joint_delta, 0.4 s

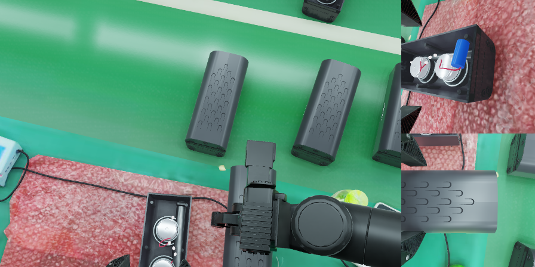R joints -87 -37 111 -116 -154 8 -68, 355 -62 102, 11 1 -99, 8 -100 0, 92. L joints -15 59 -71 -142 -94 0 -73, 261 101 75, 52 -13 -85, -8 98 -20, 108. Camera 215 10 985, 33 6 -94, 18 -98 0

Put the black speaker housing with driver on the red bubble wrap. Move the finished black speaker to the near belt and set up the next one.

R502510500498499487497459 L481622545443581508555500
